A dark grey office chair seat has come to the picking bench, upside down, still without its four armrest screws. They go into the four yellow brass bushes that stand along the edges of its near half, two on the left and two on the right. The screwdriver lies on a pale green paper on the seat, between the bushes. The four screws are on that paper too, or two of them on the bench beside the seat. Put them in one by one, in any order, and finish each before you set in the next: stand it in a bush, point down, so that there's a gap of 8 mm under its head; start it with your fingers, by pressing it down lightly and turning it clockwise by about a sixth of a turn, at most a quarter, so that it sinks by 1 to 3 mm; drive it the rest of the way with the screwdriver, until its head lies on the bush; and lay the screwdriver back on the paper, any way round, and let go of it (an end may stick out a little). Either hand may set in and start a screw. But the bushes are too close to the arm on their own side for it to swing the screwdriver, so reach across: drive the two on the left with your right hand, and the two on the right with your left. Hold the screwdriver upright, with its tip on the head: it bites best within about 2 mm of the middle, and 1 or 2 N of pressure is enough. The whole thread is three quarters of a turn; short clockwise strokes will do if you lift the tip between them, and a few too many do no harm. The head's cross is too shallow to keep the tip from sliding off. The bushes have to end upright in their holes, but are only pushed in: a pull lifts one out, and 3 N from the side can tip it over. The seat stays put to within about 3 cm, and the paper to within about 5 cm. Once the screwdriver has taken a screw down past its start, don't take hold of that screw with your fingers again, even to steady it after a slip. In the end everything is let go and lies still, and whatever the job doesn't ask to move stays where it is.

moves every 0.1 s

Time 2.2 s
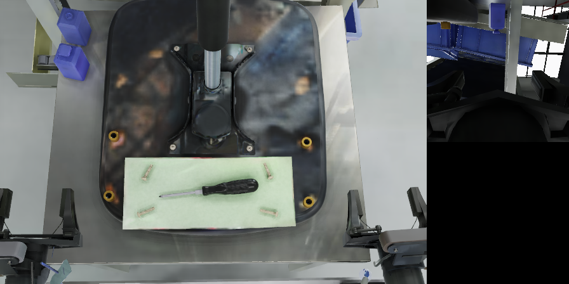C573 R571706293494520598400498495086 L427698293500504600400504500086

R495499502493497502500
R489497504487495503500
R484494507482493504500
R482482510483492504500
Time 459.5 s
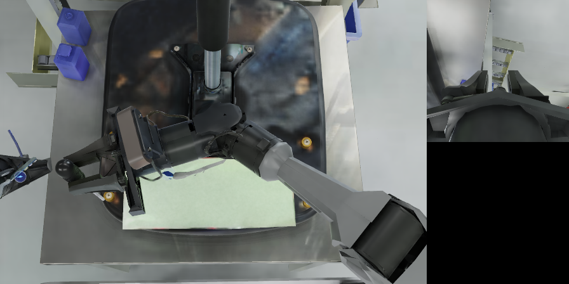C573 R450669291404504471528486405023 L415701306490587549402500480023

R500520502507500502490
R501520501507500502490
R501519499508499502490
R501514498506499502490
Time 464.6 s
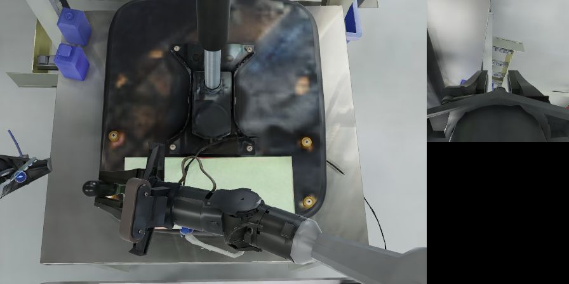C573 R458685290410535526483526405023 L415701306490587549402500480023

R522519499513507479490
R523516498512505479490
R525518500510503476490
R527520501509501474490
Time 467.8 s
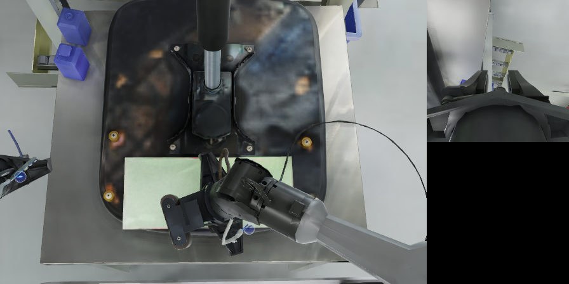C573 R499708287480598505529511405023 L415701306490587549402500480023

R509509503501499494490
R507505501500499496490
R504502500
R503501500
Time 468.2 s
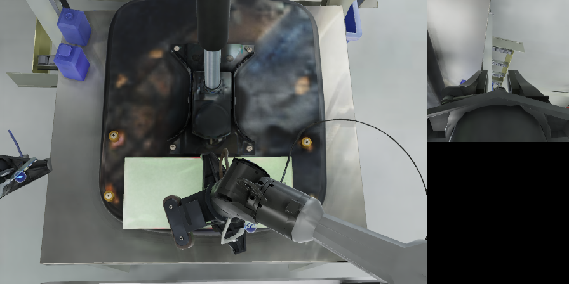C573 R501710288484599506531510405023 L415701306490587549402500480023

R501500500
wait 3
R499502500
R499505500
R499506501500501499490
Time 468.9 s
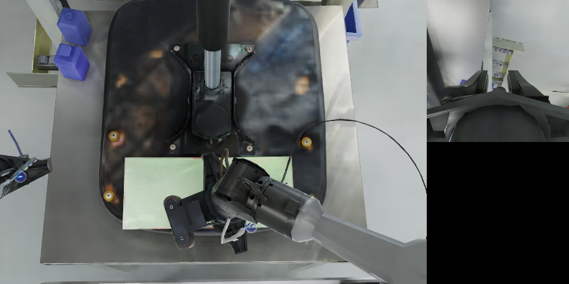C573 R501711287486599505531509405023 L415701306490587549402500480023

R499507501
R498507501
R498505501500501501516
R497503501501501501516
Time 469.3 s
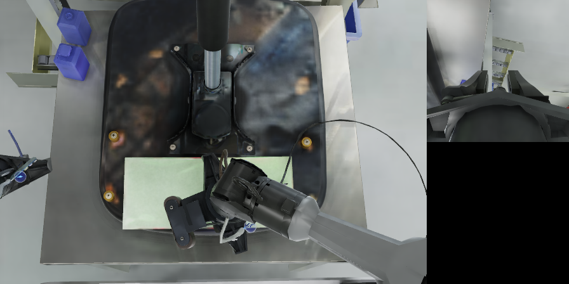C573 R502713288487599505531509405030 L415701306490587549402500480023

R497501501501501501513
R498501500
R498502500
R498502500
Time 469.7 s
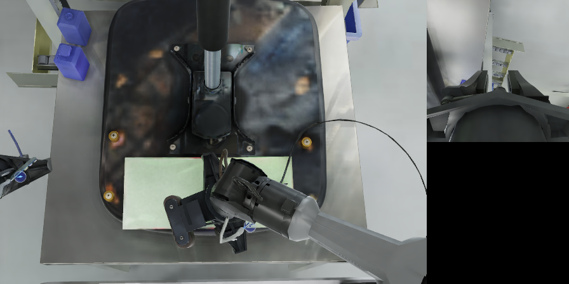C573 R501713288486599506530510405037 L415701306490587549402500480023

R498501499
hold
hold
hold
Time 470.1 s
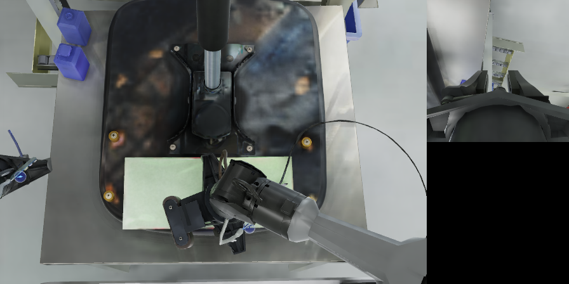C573 R501713288486599506530510405037 L415701306490587549402500480023

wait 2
R500489500
R499478500501499501500
R503471502501504505500
R508468504501510508500
R515471507500516509486
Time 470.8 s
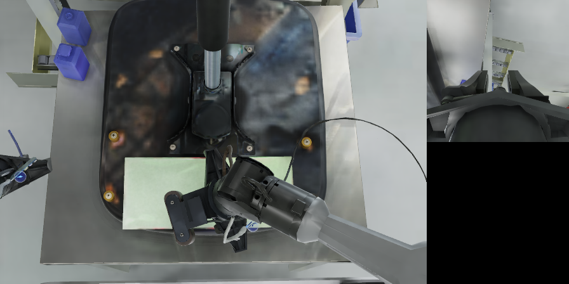C573 R502707289482598509525513404034 L415701306490587549402500480023

R520477508499520509486
R525484507498522508493
R527489507497523507500
R526490509498523507500
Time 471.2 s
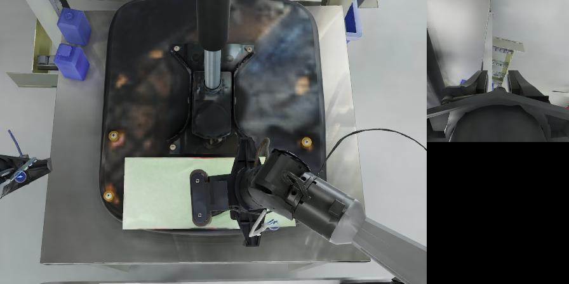C573 R510702292479597512501512401024 L415701306490587549402500480023

R526491510498523508500
R527492510499523508500
R527493510500523508500
R528493510500523507500
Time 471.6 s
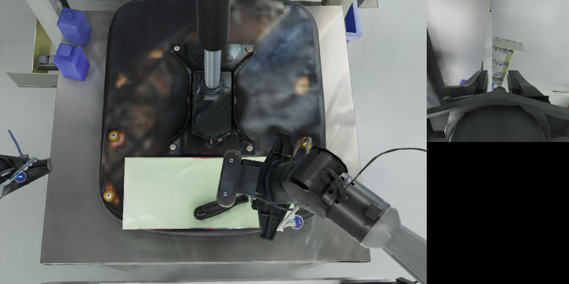C573 R520701294477596517475511404024 L415701306490587549402500480023

R529494510500523507500
R530495511501523507500
R530496511501523507500
R529497511502523507500
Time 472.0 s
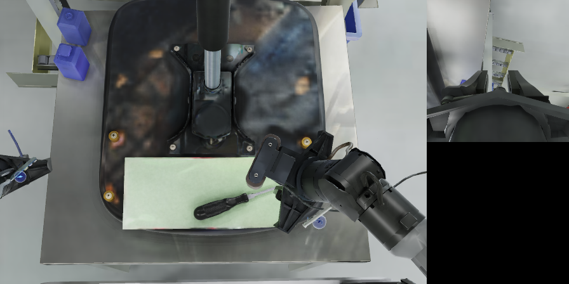C573 R531700297478595523451509413024 L415701306490587549402500480023

R530497511502523507500
R530498510502523506500
R531498511502522506500
R531498511503522506500
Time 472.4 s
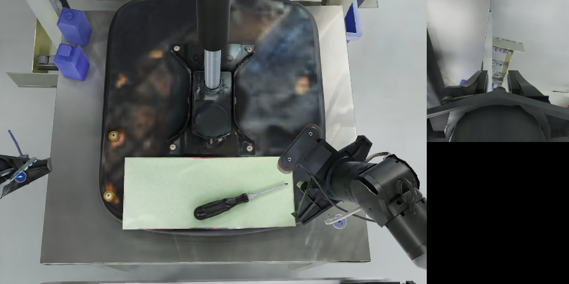C573 R541700299480593529431508428024 L415701306490587549402500480023

R531498511503522506500
R530499510503523506500
R530499510504523505500
R531500509504523505500
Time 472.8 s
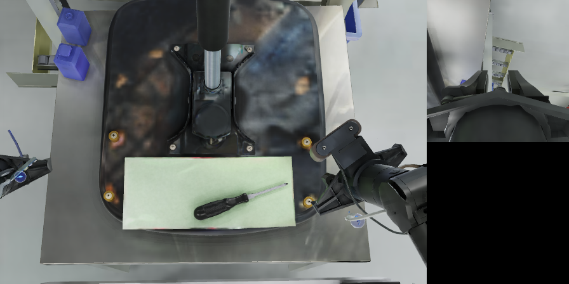C573 R552700300484592536415505448024 L415701306490587549402500480023

R532499510504523505500
R533499510505523504500
R533499510505523504500
R533500509505522504500
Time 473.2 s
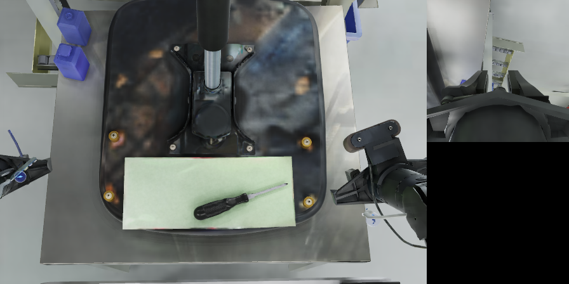C573 R563700301490590542404503471024 L415701306490587549402500480023

R533500509505522503500
R522499508504515502500
R519498508504514502500
R520498508504513502500
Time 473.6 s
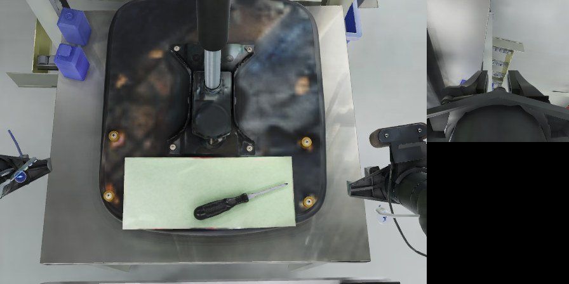C573 R570701301496589545401501490024 L415701306490587549402500480023

R521498508505513502500
R516498508504510501500
R513498508504508501500
R511498508504507501500
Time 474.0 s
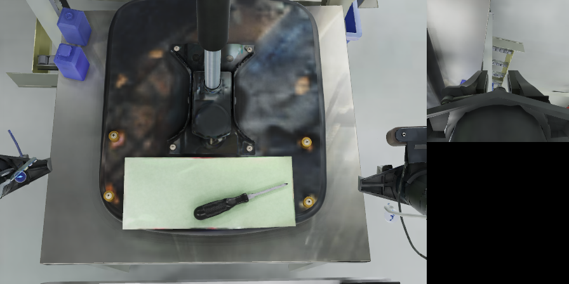C573 R575701301500588547400500500024 L415701306490587549402500480023

R511498508504507501500
R511498508504507501500
R511498508503507501500
R511498508503507501500
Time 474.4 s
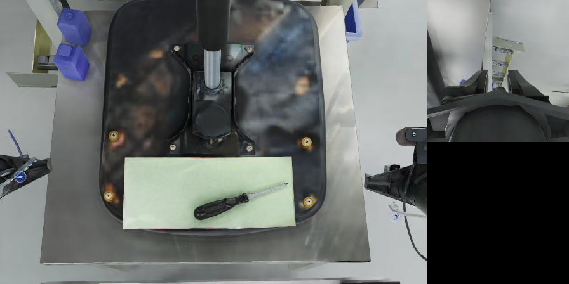C573 R578701301503588548400500507024 L415701306490587549402500480023

R508497508503505501500
R505498508503503500500
R503498508503501500500
R502497509503501500500
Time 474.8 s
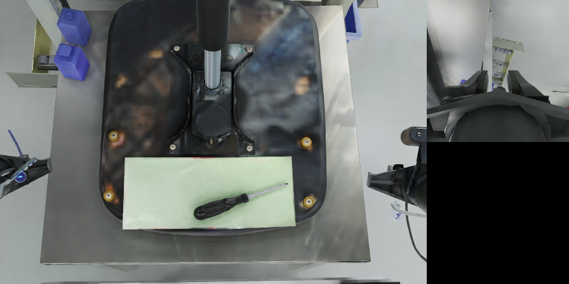C573 R579701301504588548401499510024 L415701306490587549402500480023

R502497509
R502497509
R502498507
R501499505
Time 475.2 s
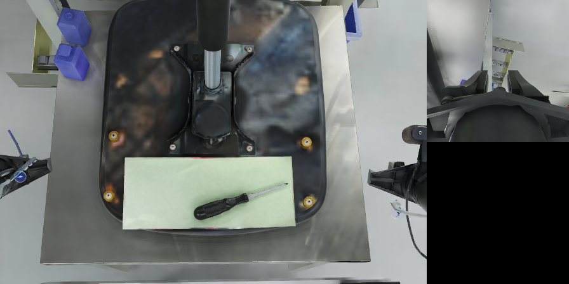C573 R579701302504586550401499510024 L415701306490587549402500480023

R501500503
R500500502
hold
hold
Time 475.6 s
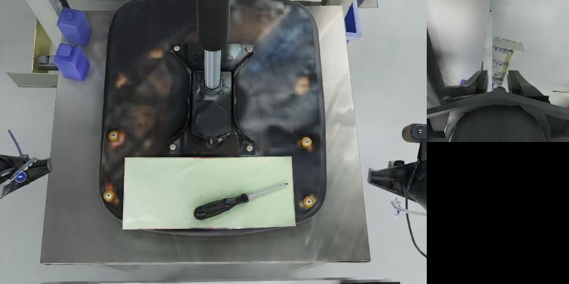C573 R579701303504587550401499511024 L415701306490587549402500480023

hold
hold
hold
hold
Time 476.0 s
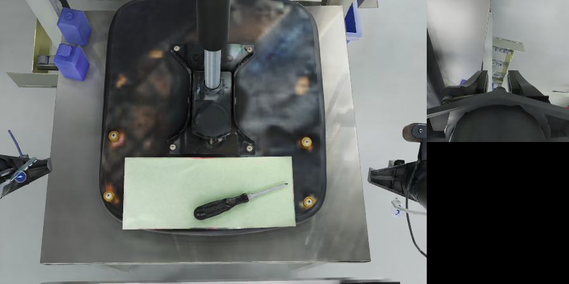C573 R579701303504586550401499511024 L415701306490587549402500480023

hold
hold
hold
hold
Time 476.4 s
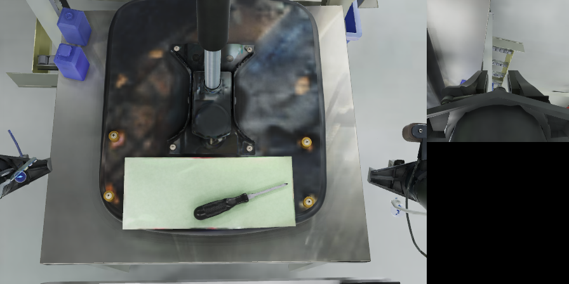C573 R579701303504586550401499511024 L415701306490587549402500480023

hold
hold
hold
hold
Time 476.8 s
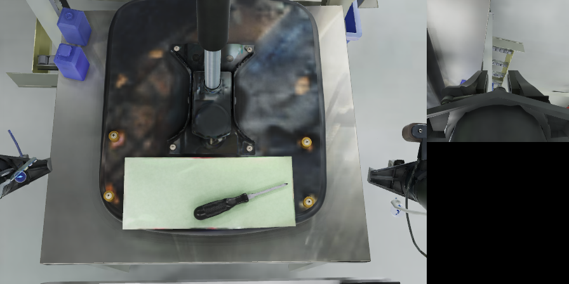C573 R579701303504586550401499511024 L415701306490587549402500480023

done
